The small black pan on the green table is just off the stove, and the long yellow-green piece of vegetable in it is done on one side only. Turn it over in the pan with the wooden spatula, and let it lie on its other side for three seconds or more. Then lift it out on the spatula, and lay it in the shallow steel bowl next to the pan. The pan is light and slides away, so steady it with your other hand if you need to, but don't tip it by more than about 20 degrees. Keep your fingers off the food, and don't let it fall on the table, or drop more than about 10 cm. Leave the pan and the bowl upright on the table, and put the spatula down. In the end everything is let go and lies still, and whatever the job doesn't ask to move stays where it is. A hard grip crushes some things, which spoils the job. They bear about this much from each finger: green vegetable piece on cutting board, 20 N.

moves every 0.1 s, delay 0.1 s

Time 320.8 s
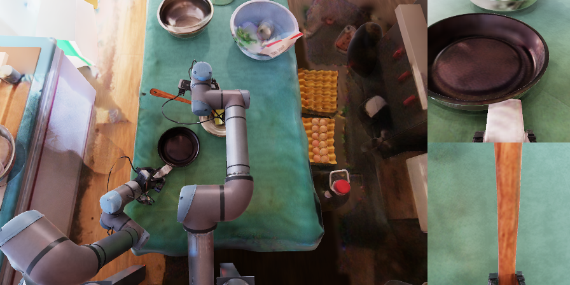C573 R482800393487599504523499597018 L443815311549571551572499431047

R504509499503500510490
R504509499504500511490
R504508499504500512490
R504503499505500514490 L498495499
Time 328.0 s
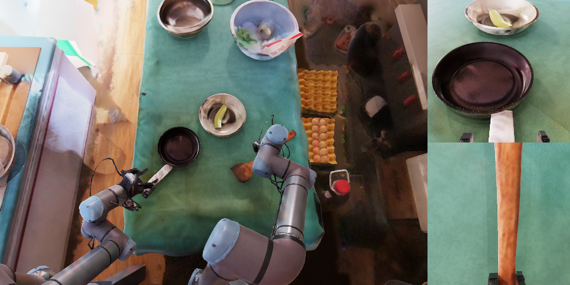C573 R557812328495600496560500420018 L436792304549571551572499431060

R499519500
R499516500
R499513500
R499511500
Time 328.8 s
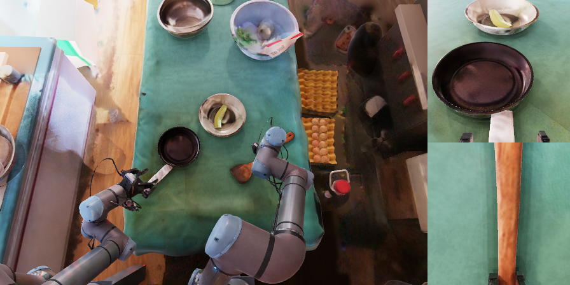C573 R557818328495600496560500420018 L436792304549571551572499431060

R500503500500500501518
R500502500500500501518
R500500500500500500518
R500499500500500500517
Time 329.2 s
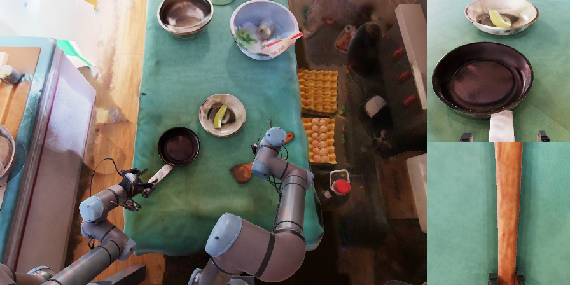C573 R557819328494600495560500420026 L436792304549571551572499431060

hold
hold
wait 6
R500478500
R500455500
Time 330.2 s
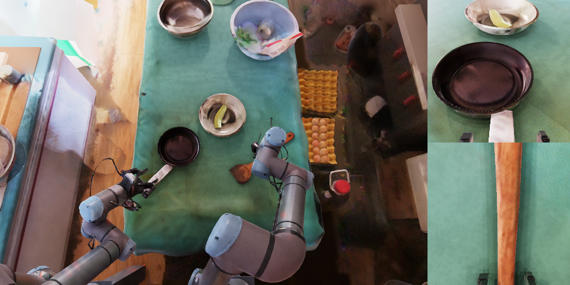C573 R557818327494600495560499420036 L436792304549571551572499431060

R500435500
R500421500
R500436500
R500455499
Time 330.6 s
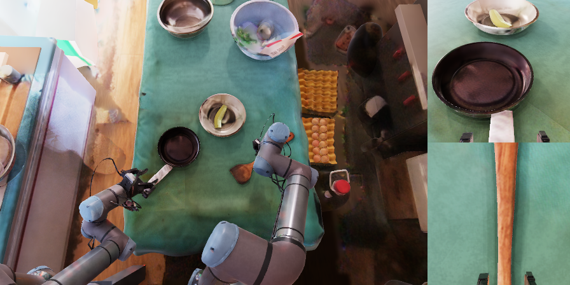C573 R557805328494600495560499420036 L436792304549571551572499431060

R500474499
R500487499
R500494500
R500498500
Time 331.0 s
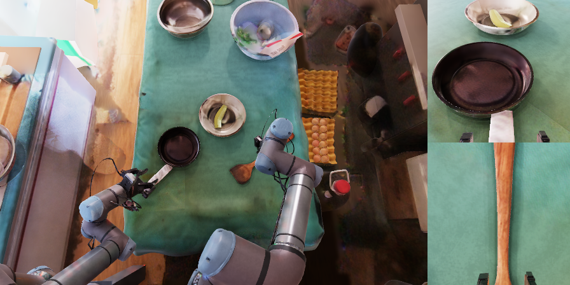C573 R557797328494600495560499420036 L436792304549571551572499431060

hold
hold
hold
hold
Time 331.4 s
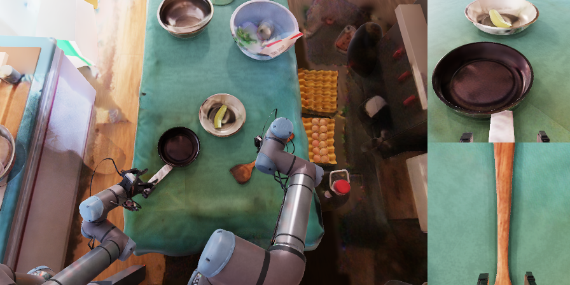C573 R557796328494600495560499420036 L436792304549571551572499431060

hold
hold
hold
hold
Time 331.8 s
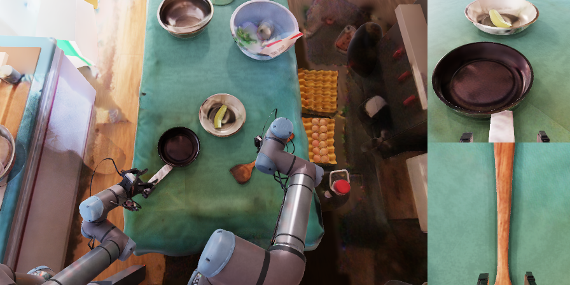C573 R557796328494600495560499420036 L436792304549571551572499431060

hold
hold
hold
hold
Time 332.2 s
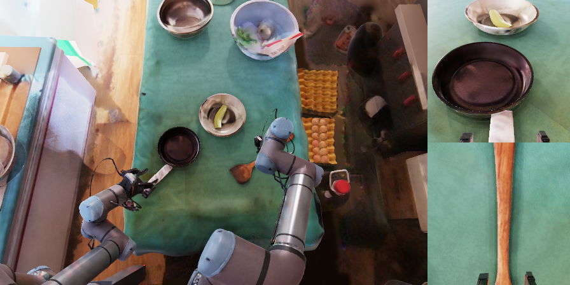C573 R557796328494600495560500420036 L436792304549571551572499431060

hold
hold
hold
hold
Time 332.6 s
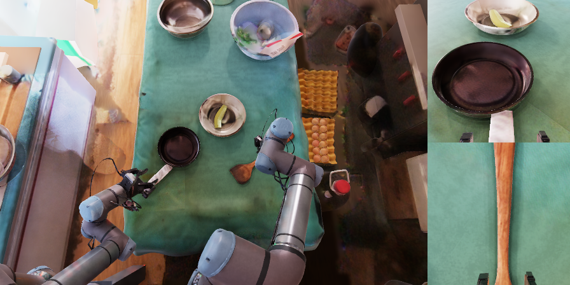C573 R557796328494600495560499420036 L436792304549571551572499431060

done
